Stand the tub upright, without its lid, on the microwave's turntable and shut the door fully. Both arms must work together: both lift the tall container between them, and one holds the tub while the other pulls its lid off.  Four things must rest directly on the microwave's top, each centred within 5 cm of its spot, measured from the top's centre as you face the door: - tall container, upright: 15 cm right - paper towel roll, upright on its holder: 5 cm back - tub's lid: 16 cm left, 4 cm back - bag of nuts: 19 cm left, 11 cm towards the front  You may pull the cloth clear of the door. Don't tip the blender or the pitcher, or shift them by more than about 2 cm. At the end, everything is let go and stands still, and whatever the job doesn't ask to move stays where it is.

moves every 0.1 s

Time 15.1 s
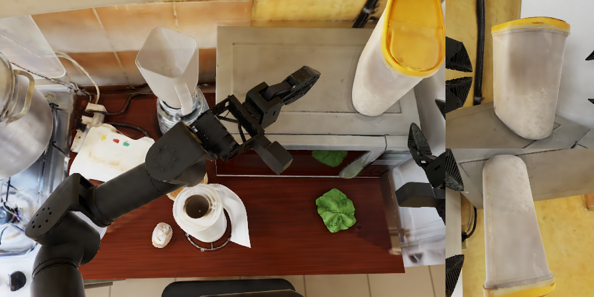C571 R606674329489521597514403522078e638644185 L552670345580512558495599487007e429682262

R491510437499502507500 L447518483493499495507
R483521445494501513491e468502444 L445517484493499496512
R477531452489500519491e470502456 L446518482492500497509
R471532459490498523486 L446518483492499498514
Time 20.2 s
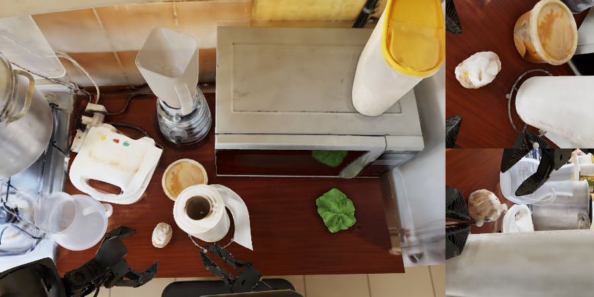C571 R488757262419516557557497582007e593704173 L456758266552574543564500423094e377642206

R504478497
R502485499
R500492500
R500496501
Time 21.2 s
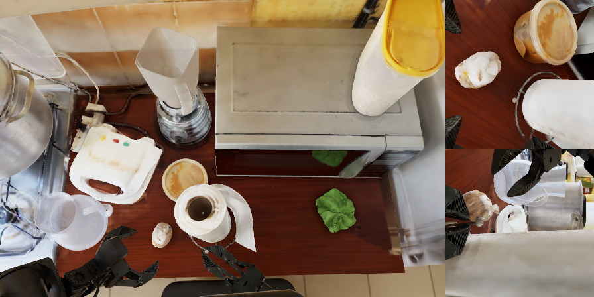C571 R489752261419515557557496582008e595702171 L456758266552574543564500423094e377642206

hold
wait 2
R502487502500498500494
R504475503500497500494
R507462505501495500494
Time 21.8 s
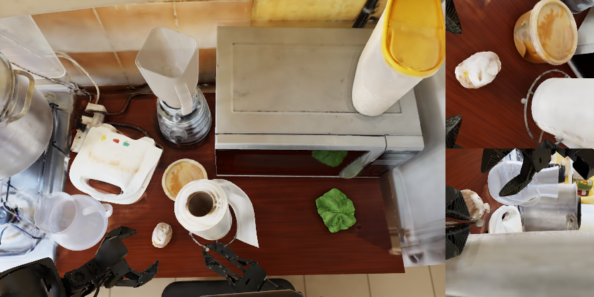C571 R490745262417515555555497584008e599700172 L456758266552574543564500423094e377642206

R508458504500494500494
R510453506501494500494
R509453505501493500494
R510454506501493500494
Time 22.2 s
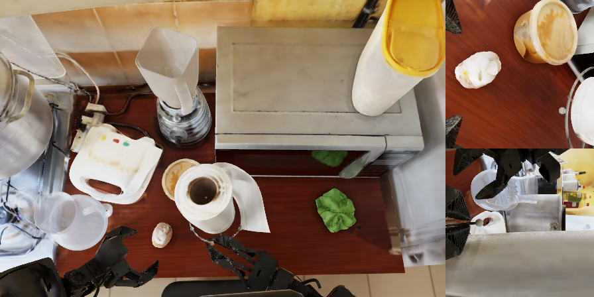C571 R493727265413514547547498588008e608695174 L456758266552574543564500423094e377642206

R511454507501493500494
R512454507501493499494e517491509
R513454508501493499494e515492511
R515454509501493500494
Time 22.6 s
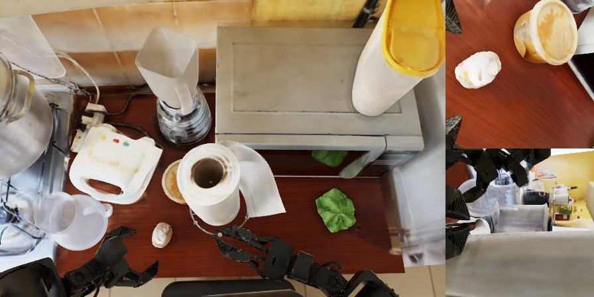C571 R498708267408514537537499593008e615691179 L456758266552574543564500423094e377642206

R516456510502492499494
R517456511503492499494
R518455511503492499494
R521460520502496499494
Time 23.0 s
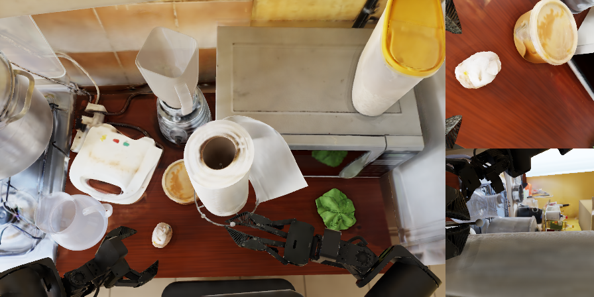C571 R505690271404514526526499597008e621689187 L456758266552574543564500423094e377642206

R523464529503501499494
R522478540502509499494
R522490549502515499494
R522496551501517499494
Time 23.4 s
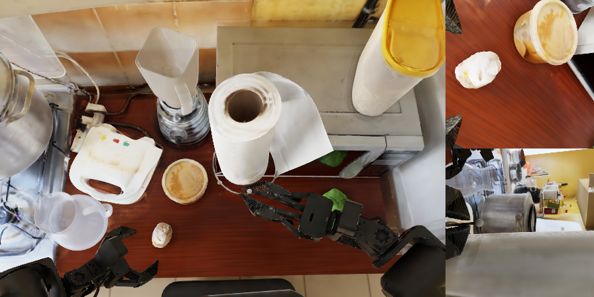C571 R513683287409515540540497592008e621691195 L456758266552574543564500423094e377642206

R521496551501518500494
R520496550501517500494
R518498548500516500494
R518498549500516501494
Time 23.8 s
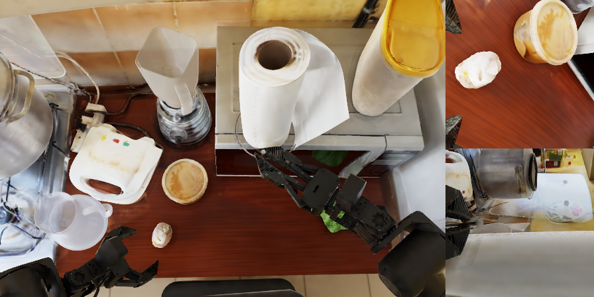C571 R520683308423515561562497579008e617696202 L456758266552574543564500423094e377642206

R518498548501515501494
R519499547501515500494
R519500547501514500494
R518500546501513501494
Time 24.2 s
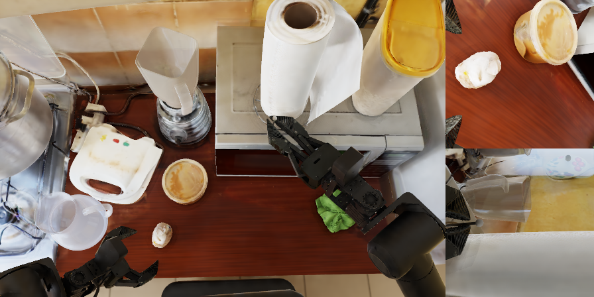C571 R528684327437515577577496564008e611701211 L456758266552574543564500423094e377642206

R518502546500513501494
R517503545500512500494
R517502545500512500494
R518502545500512500494
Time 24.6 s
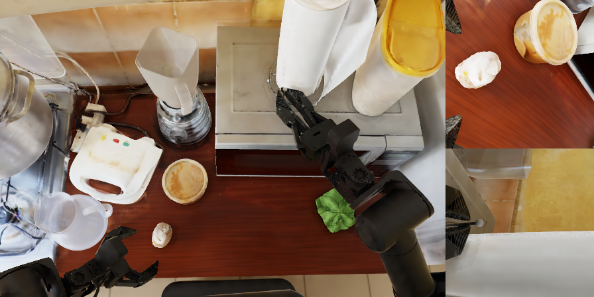C571 R535686346453515587588497548008e604705221 L456758266552574543564500423094e377642206

R518502545501512500494
R516502542501512501494e476506525
R514502539500511501494e476504524
R509506528499507501494
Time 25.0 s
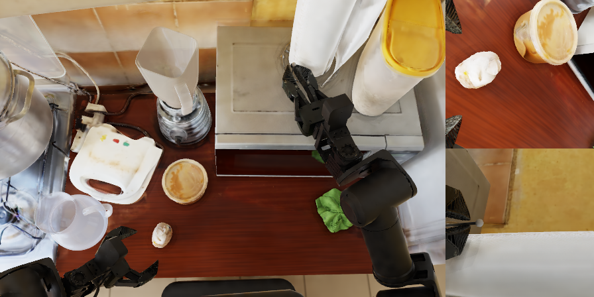C571 R541688362467515593594497533008e596706230 L456758266552574543564500423094e377642206

R506508519499504502494
R503511510499502502494
R502512504499501502494
R501507501499500501516
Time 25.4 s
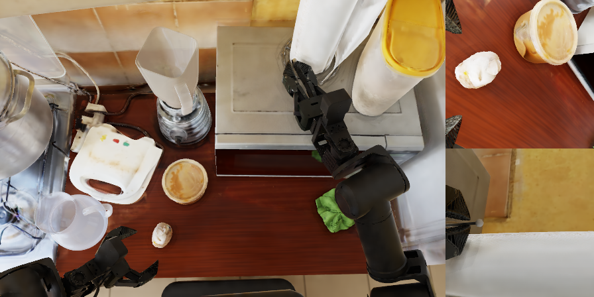C571 R542691366469515594595500531008e593707231 L456758266552574543564500423094e377642206

R501505500499500500516
R501504501499500500513
R501504501499500500505
R501505500
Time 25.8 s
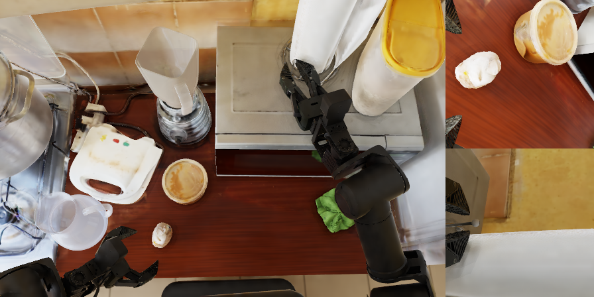C571 R542691366469514594595500531021e593707231 L456758266552574543564500423094e377642206

R501505500
R501504500
R501503501
R501502500
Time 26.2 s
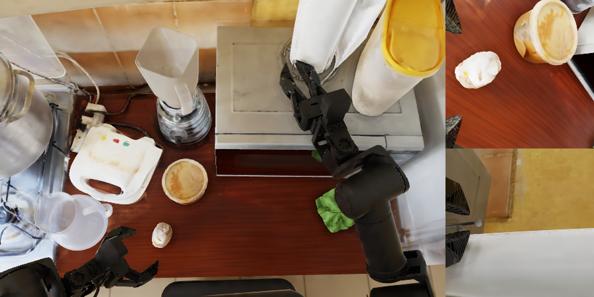C571 R542692366469515594595500531021e593707230 L456758266552574543564500423094e377643206

hold
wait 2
R503497487 L504509507
R507493474 L508519514
R511493460 L513521517
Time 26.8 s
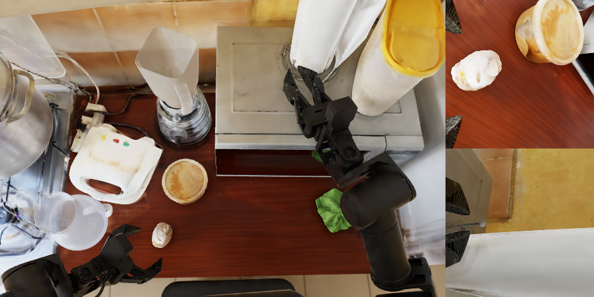C571 R544690359469515594595500531021e596708225 L458763269551574543564500423094e378650205

R514494452 L515520517
R515499445499498500511 L514516514
R516501442499497500511 L510512512
R519506441497498500517 L505506508500500500460
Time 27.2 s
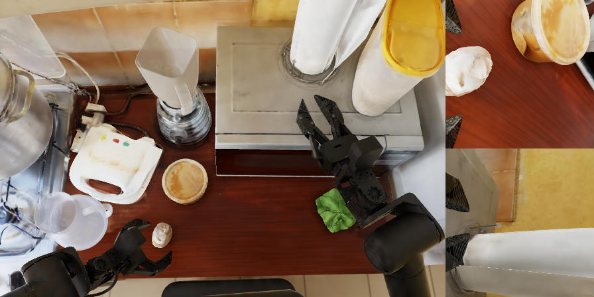C571 R551688337466515593594501534031e602707205 L463770273552574543564499423092e380662205

R520509441496499501512e503490432 L501501505500500500460
R524515444494501502518e496487431 L499498504501500500460
R526521446492502504514 L500499502501500500460
R529530452489504504522 L500499502500500501460
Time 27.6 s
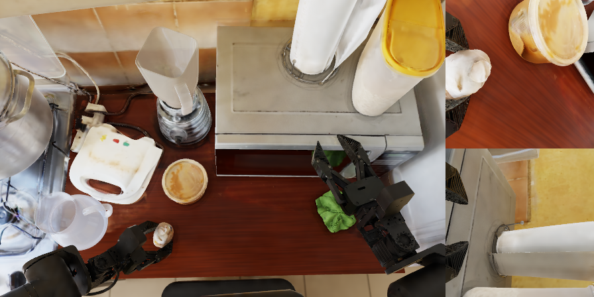C571 R561693315466521592594508533051e603701179 L463770274552574543564500423049e380663205

R532539458486506504517 L499500501500500501460
R530546467484507503524 L499500500500500500460
R529550473484509502517 L499501500500500500460
R525553479484509500522e501489486 L499490498500500500460
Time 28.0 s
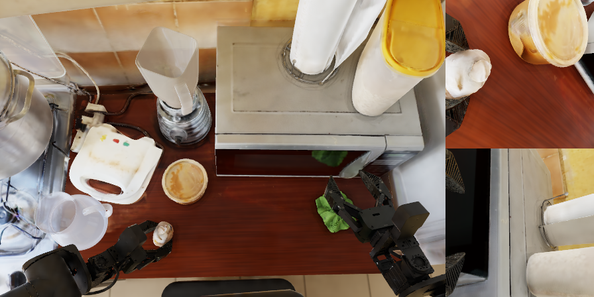C571 R574712303475540588597516520076e599696165 L462769274551574543564500423047e380661206

R522556482483509498515e505493494 L498478498
R516557482484507496515 L501468500
R512555482485506496510 L504462504
R509556479484504495506 L506459507502501499490
